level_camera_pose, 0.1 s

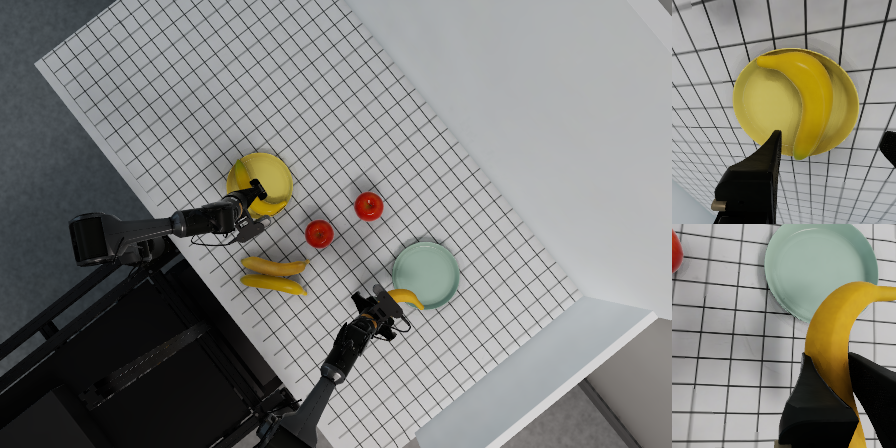R 120 1280 -159, 37 89 27, 66 -5 -75, 36. L -244 1282 117, 4 97 24, -85 16 -50, 99. Camera 1368, 0 100 4, 100 0 0
R530820210537589527566495425036 L439821279504597524415516450099

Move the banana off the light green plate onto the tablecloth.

R521820204534588532571498430022 L439821279504597524415516450100
